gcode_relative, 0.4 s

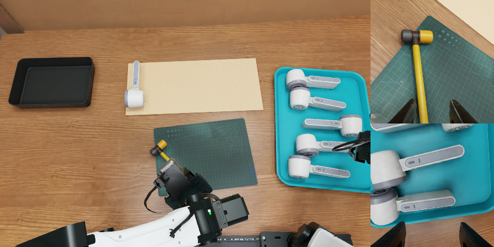R 215 -386 167, 16 -4 -99, -29 -96 -1, 47. L 182 63 104, 69 23 -68, 55 -79 28, 29. Camera 65 39 801, 35 2 -94, -1 -100 -2

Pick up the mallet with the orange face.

T1 G91 G1 X-0.6 Y2.5 Z-3.4 A-2.0 B0.2 C4.3 S45.9
T2 G91 G1 X2.6 Y1.0 Z-12.6 A-2.4 B-0.6 C0.9 S28.1
